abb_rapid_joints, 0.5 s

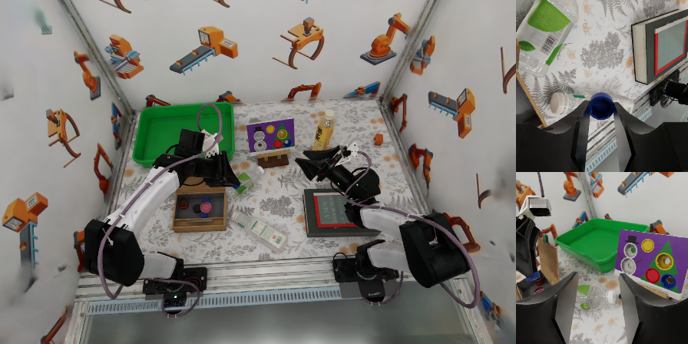R joints 16 68 15 71 -29 24, 296 -123 234, 67 69 26, 74 -63 -24, 44. L joints -21 76 61 -38 29 -24, 259 101 170, 30 -65 -69, -20 -75 63, 25. Camera -193 27 950, 52 -1 -85, -5 -100 -2
T_ROB_R: MoveAbsJ [16.4,68.2,15.2,70.8,-28.5,23.9], vmax, fine, tool0;
T_ROB_R: g_MoveTo 43.8;
T_ROB_L: MoveAbsJ [-21.4,76.3,60.6,-37.9,28.6,-24.1], vmax, fine, tool0;
T_ROB_L: g_MoveTo 25.4;

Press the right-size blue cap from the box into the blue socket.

T_ROB_R: MoveAbsJ [17.0,68.1,16.3,72.9,-27.7,24.7], vmax, fine, tool0;
T_ROB_R: g_MoveTo 44.5;
T_ROB_L: MoveAbsJ [-25.8,99.3,83.6,-34.9,50.8,-40.2], vmax, fine, tool0;
T_ROB_L: g_MoveTo 19.8;
